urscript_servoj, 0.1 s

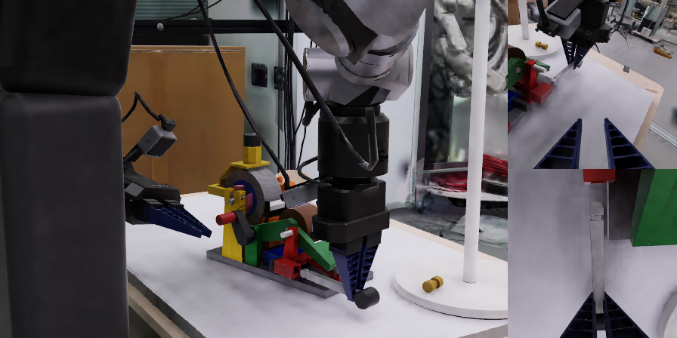R joints -40 -42 65 -94 -45 71 -135, 284 -173 29, -2 5 -100, 96 28 0, 10. L joints 25 22 -36 -87 -45 -34 44, 137 -23 94, 52 -82 -24, -79 -56 25, 25. Camera -261 -909 385, 47 86 -21, 88 -48 0
servoj([-0.6983, -0.7347, 1.1327, -1.6413, -0.7877, 1.2402, -2.3549]) # right
rq_move(231) # right
servoj([0.4428, 0.3753, -0.6220, -1.5270, -0.7928, -0.5952, 0.7763]) # left
rq_move(194) # left

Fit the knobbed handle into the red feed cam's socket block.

servoj([-0.7075, -0.7210, 1.1387, -1.6407, -0.7756, 1.2584, -2.3390]) # right
rq_move(255) # right
rq_move(191) # left
